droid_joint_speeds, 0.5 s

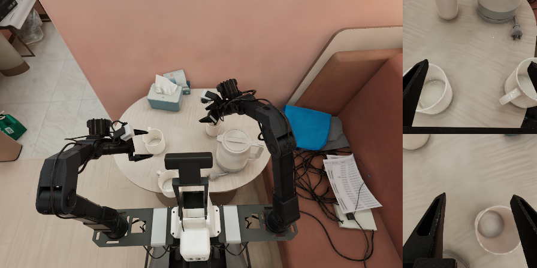R joints 26 119 -93 24 25 -31, 410 -49 178, 30 64 -71, 91 -42 0, 61. L joints -1 85 -42 11 -59 53, 256 180 207, 27 -86 -42, -95 -30 0, 101. Camera -162 -13 963, 52 -2 -86, -3 -100 0

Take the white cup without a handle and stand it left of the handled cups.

[-0.08, 0.10, -0.06, 0.08, -0.13, 0.03, 0.00, 0.00, 0.00, 0.00, 0.00, 0.00, 0.00, 0.00]
